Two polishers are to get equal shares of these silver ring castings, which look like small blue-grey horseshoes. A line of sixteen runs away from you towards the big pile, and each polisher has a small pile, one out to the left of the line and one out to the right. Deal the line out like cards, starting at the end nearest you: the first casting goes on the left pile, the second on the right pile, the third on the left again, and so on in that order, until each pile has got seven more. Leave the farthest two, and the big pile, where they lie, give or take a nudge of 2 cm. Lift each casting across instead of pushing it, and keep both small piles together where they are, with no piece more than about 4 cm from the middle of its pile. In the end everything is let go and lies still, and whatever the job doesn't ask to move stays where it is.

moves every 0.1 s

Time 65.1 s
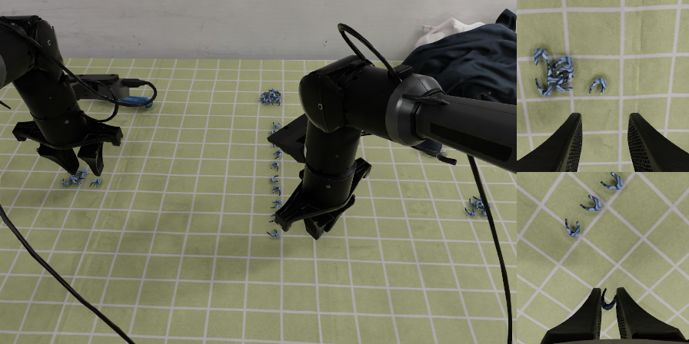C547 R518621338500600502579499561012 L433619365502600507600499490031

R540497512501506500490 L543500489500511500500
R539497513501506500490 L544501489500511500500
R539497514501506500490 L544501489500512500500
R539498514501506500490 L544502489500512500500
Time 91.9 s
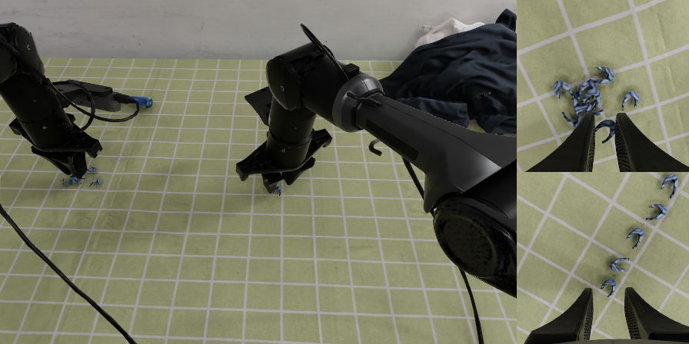C547 R504626363491598519588499548026 L425624369505600506592498462013

hold
R500506501 L500502500
R499511502499500499500 L500505500
R499514503 L500507499
R499515502498500499500 L501509499
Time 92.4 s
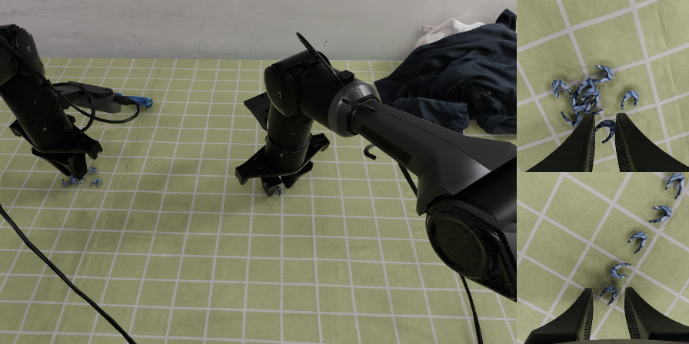C547 R504629364492598518588499548026 L425625369505600505592497462013

R500511501 L501509499
R500507501 L501508501
R500504500 L501507501
R500504499 L501506502
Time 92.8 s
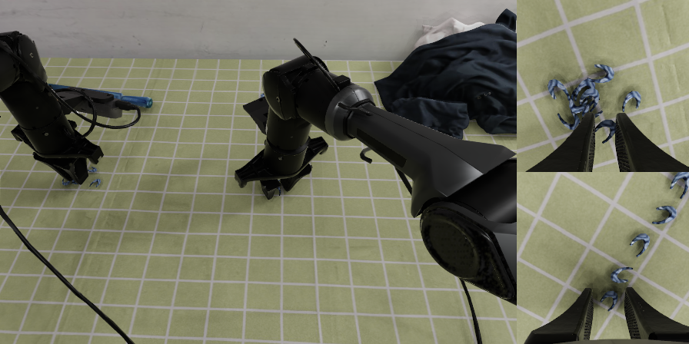C547 R503631364492598517588499548026 L425627369505600505593497462013

R500504499 L501505501
R500504499 L501503501
R500504499499500499473 L501502501501500500514
R500504499499500499473 L501502502501500500512
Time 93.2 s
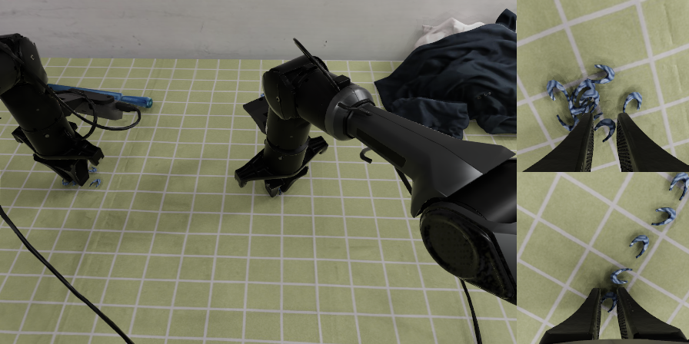C547 R503631365492598518588498548013 L424628369505600505593497462020

R500504499498500499487 L501502502501500500509
R501503498498500499487 L501501501
R502503497498500499487
R502503497
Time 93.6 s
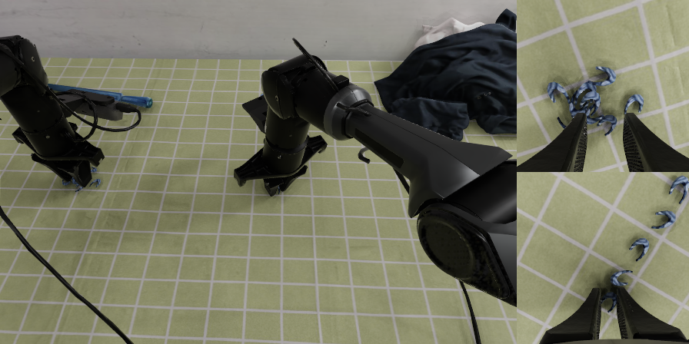C547 R503631365492598518588498548013 L424628369505600505593497462024

R501486497501500501490 L501489500
R501469497503500502490 L501478500501500500500
R501471498503500502490 L500479500
R499475501503500502490 L500482501
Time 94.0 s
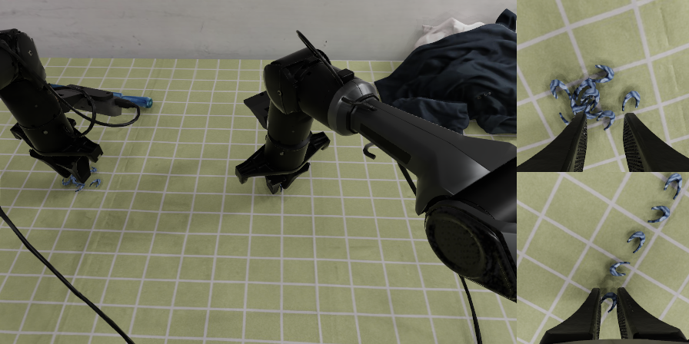C547 R504627364492598518588498548013 L425625369505600506593497462024

R499482501503500502490 L500487501
R499486501 L500491501
R499487502 L500491501
R498486503503500502490 L500491501
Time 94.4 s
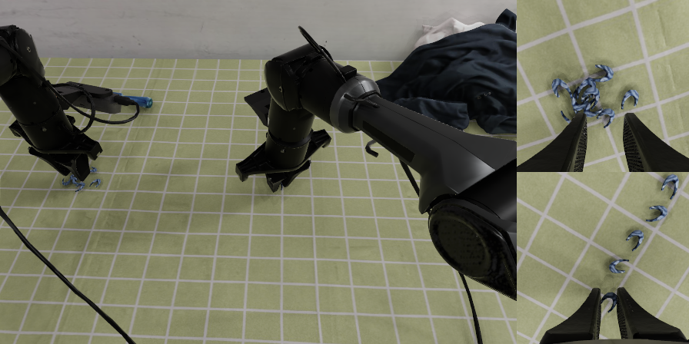C547 R504626364492598519588498548013 L425624369505600506592498462024

R498488502 L500492501
R499492502 L500495501
R499497501 L500498500
hold
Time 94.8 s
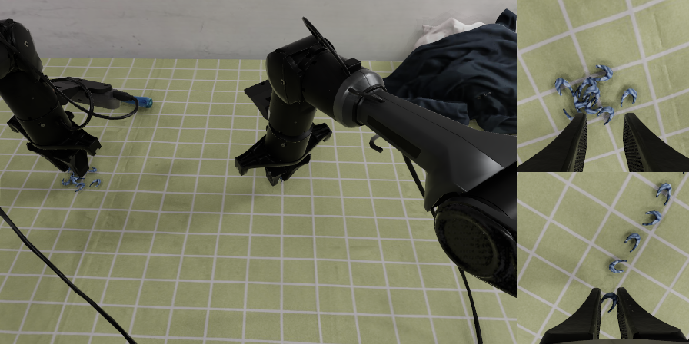C547 R504623364491598520588498548013 L425623369505600507592498462024

hold
hold
hold
R510498500499501499490 L510498500501501500500
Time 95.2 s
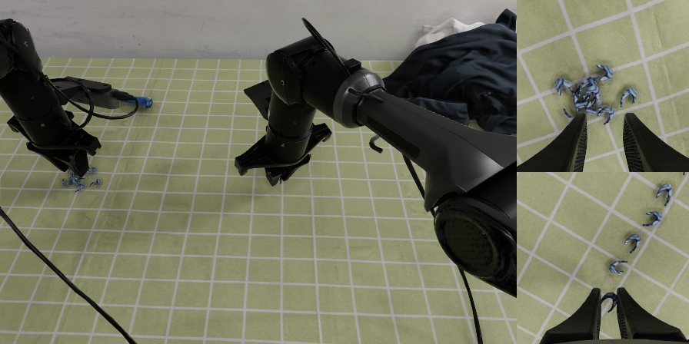C547 R504623364491597520588498548013 L425623369505600507592498462024

R520496499 L520496501
R531494499498503499490 L532495501502502499500
R541493501498504499490 L542496500501503499500
R545493502497505499490 L546497500502504499500
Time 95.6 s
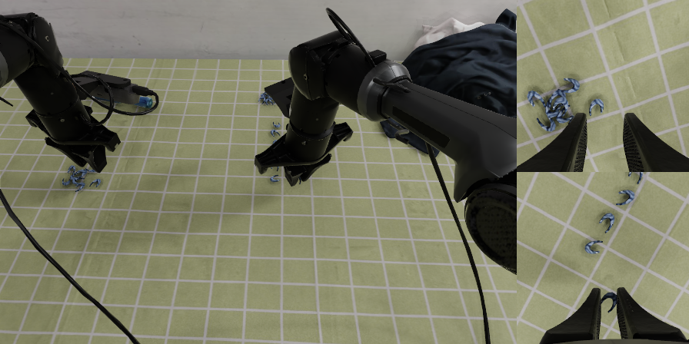C547 R513622363493598518589498545013 L434620369506600508592498460024

R546494501497505499490 L547498500502504499500
R544495500497504499490 L546499501503504499500
R544496499497504499490 L545500502503503499500
R544497499497504499490 L545500503503503498500
